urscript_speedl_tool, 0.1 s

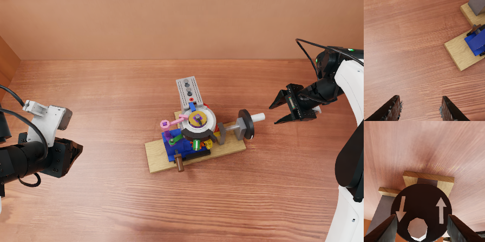R 239 633 371, -57 82 3, 21 18 -96, 45. L -277 485 217, 16 82 55, 96 0 -29, 36. Camera 754, -5 87 49, 100 6 0

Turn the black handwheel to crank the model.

speedl(in_tool([0.000, 0.000, 0.000, 0.00, 0.00, 0.00]), a=5) # right
rq_move(130) # right
speedl(in_tool([0.000, 0.000, 0.000, 0.00, 0.00, 0.00]), a=5) # left
rq_move(153) # left
